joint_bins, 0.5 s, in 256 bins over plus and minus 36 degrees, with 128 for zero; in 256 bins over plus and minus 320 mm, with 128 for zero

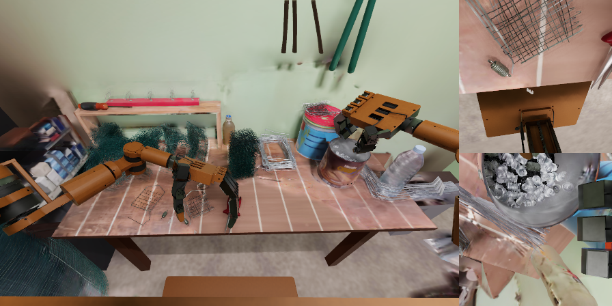R joints 131 -55 -85 -99 -114 -62 135, 609 -466 189, -4 -35 -94, -92 39 -11, 61, tips -132 -49 135, -161 -117 133, -139 -146 129, -116 -172 117. L joints -144 -71 -29 55 -134 -72 -121, 375 111 90, -61 39 -68, 33 -66 -68, 115, tips -130 41 142, -208 171 111, -182 201 108, -152 223 94. Torso joints 390. Base. Head 0 43. Camera 84 2 627, 73 0 -68, 0 -100 0

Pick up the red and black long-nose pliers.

128 128 128 128 128 128 128 136 128 128 128 128 128 128 128 128 128 128 128 128 125 120 129 118 129 118 132 240 128 128 128 128 128 128 128 128 128 128 128 128 128 128 128 128 128 128
